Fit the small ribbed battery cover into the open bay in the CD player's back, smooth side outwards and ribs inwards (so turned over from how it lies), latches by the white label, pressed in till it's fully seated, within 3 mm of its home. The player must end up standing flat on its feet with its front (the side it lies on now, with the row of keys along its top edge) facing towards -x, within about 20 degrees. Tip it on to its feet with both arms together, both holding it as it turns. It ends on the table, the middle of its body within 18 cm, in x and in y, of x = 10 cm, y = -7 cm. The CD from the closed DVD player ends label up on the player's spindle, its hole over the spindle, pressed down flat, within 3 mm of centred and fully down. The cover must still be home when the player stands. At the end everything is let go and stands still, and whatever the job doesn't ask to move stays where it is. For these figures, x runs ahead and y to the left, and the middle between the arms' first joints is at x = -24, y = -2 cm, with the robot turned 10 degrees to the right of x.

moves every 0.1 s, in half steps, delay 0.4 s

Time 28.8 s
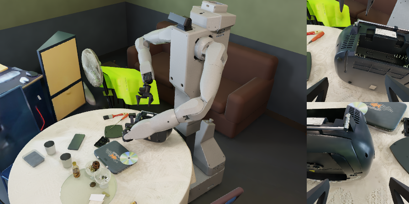C534 R482795663483559421404508527079e482736811 L476793608520534592598484485075e566734565

R445516482501502503500 L487498501517486490500
R443520473502502501500 L488498504523484487500
R449518475 L491504506520486489500
R451518469504504501500 L492506504518486488500
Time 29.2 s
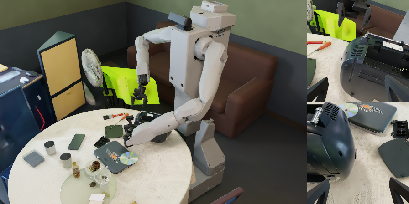C534 R470800665480557421404504527079e481734811 L473791608512520597597478493075e565737567

R449524465508504498500 L486496503521484487500e503512507
R456520465507504497500 L486496503518486491500e502508504
R457516461505504496500e498542457 L489500502517486490500
R453524458508504496500e498546450 L480492501521482487500
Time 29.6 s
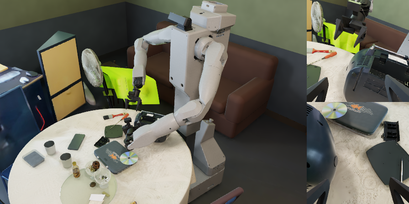C534 R460804662478558422404501528079e480738807 L470790609503506600596472499075e565740569

R460524463508506496500 L486494500517486490500
R463522458509504494500 L491504503517486490500
R460524453510506492500 L485500504521484487500
R459520457508506496500 L489500502520486489500
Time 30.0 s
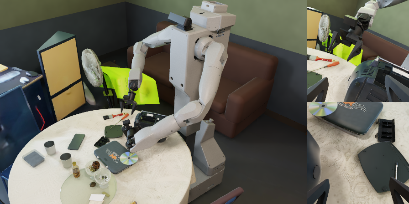C534 R450808656476563426405500531079e478744800 L466787609492492599594465505075e566742571

R464518454508504496500 L491500503520486489500
R461526451512506493500 L485496504522482489500
R464526461511506495500 L491498503517486490500
R465518452508504496500 L495502504518488488500
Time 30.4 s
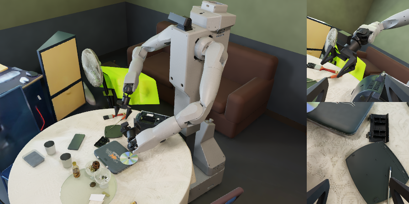C534 R441813649475569432406500535079e476751790 L463785609480480596590458510075e568746572

R463524451510504492500 L487496498521484487500
R462524460510506492500 L491496496518486491500
R465516452509506494500 L494502498517486490500
R468520454509504494500 L492500497518484488500
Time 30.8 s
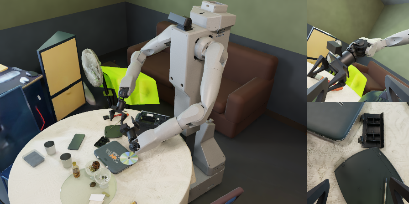C534 R433818642474575439408500539079e474756778 L459783610469468590586450513075e570749574

R466522457509504494500 L494500498518486491500
R484510470505502496500 L502504497509494494500
R487506477504502498500e478488468 L499506497507494493500
R486510478505502496500e475482469 L497500498509494494500e518516510
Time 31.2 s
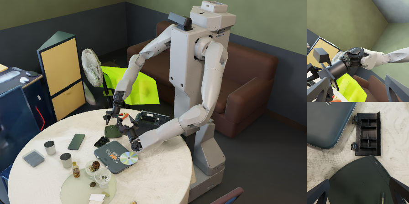C534 R425823635475581446410500543079e472759766 L455781610457459580581443514075e573752576

R477510480504502498500 L498498496511492495500e518516510
R474496478501504498500 L500506500508494496500
R486498481 L505512506505498493500
R494504484502500497500e481486478 L502506501505496496500
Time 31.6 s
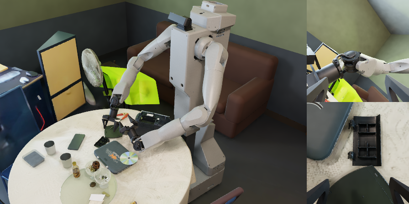C534 R422827630477584451410501544079e469759757 L453781610450455574577438514075e576755577

R493506485504500498500e479482478 L498500499505496496500
R484500484 L499502497505496496500
R482496483500504500500 L501504498505496496500
R493498488 L504504498
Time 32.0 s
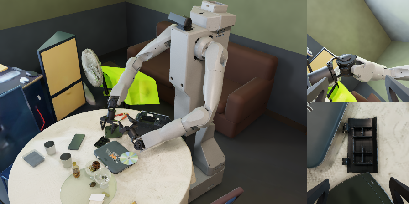C534 R418828628477585453411501545079e467758753 L452780610446453570575435514075e578757578

R504500491e491492492 L505506496
R505500493e491490496 L506506495
R496494495 L505504493
R496496499 L505504493
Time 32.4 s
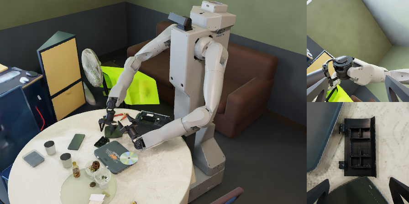C534 R416830626476586455411499546079e464756750 L451779611444451567574434513075e578757578

L503504495
hold
hold
hold
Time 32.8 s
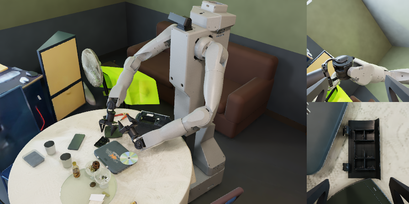C534 R417830625477586455411500546079e463755748 L451779610444451567574434513075e579757578

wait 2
R486516488
R475528476
R477518477501502503500
R495516472
R496522473e494494467
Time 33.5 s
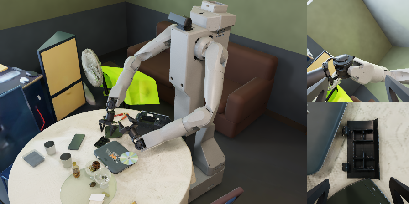C534 R417830625478586455411501546079e463755748 L452780610443451566573433513075e579757578

R492522483e492492473
R493512488500502500500
R496508488
R501512488
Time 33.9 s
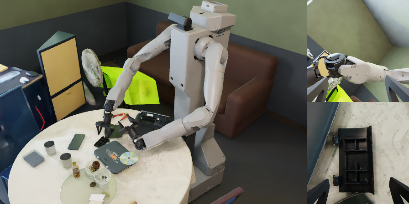C534 R412834622476586455412500548079e463755743 L452780610443451566573433513075e579757578

R504516491
R504514491
R506514492e495494489
R506512492e494494491
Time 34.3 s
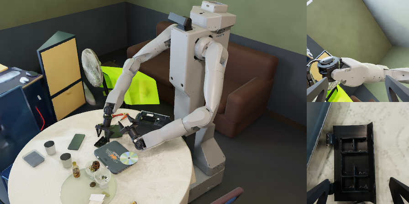C534 R411839621476587456412500548079e463754739 L452780610443451566573433513075e579757578

R503502492500498500494
R503500492500498500494
R507500493498498499488
R508502496500500500488
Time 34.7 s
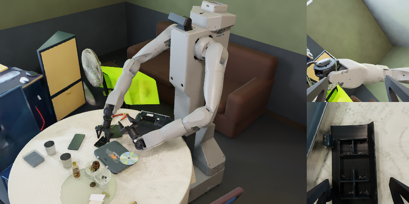C534 R410841620476586456412500548079e463754737 L452780610443451566573433513075e579757578

R506502495500500500488
R506500495500498500488
R506500495500498500488
R504500498500500500488
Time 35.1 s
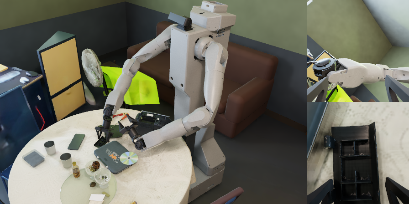C534 R410841620476586456412501548066e462754737 L452780610443451566573433513075e579757578

R503500499500500500494
R501500498500500500494
R492488497500500500494
R483476496500500500504
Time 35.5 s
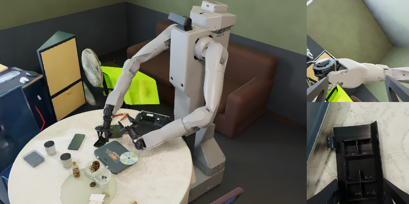C534 R410841619476586455412501548057e462754737 L452780610443451566573433513075e579757578

R481438496
R477400494
R491394499482500498500
R499404502469502496500
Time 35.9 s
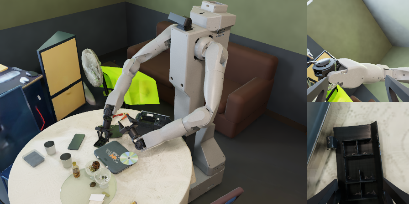C534 R410841619476587456412501548057e462753737 L452780610443451566573433513075e579757578

R519440515464504492500
R534470521465502491500
R548484518466500489500
R544474513465502491500
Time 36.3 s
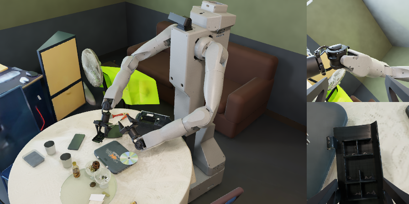C534 R410823616478583449412505547057e459750742 L452780610443451566573433513075e579757578

R539464507462502491500
R534458507460502492500
R532462510462502491500
R535468512464502490500
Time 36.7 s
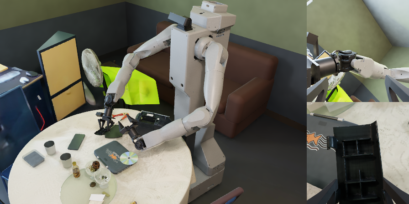C534 R417815617482569429413523544057e461751755 L452780610443451566573433513075e579757578

R539470510464502490500
R540468508462502491500
R539466507462500491500
R539466507462500491500
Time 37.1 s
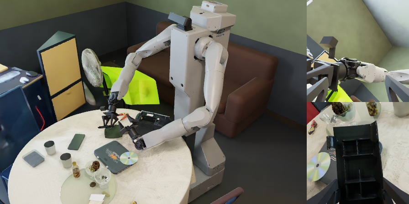C534 R425805617485546413415540535057e466754764 L452780610443451566573433513075e579757578

R536464508464502492500e544532518
R537464506464502490500e547536513
R545468502462502488500
R549470499464500490500
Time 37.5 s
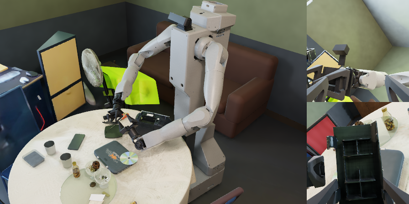C534 R433797617488521403418553522057e472758770 L452780610443451566573433513075e579757578

R549466499462500491500
R540462501461502490500
R538460502461502490500
R539462500462502488500
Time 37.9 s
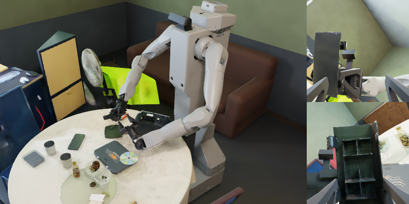C534 R439789618487495401422562507057e479764772 L452780610443451566573433513075e579757578

R523480499478502493500
R507502500495500497500
R496506502
R491500503e507504500
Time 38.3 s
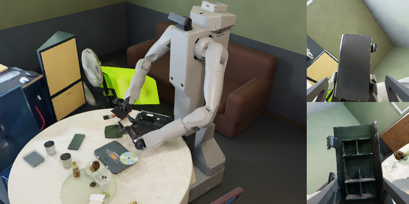C534 R448780618486469406426566489057e487769770 L452780610443451566573433513075e579757578

R492498504e507504500
R495498504
hold
hold
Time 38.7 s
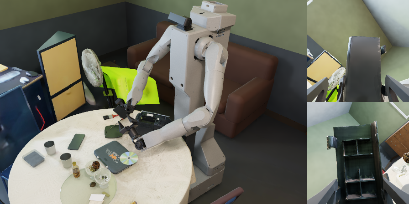C534 R451779618485464408428567485057e490772769 L452780610443451566573433513075e579757578

hold
hold
hold
hold
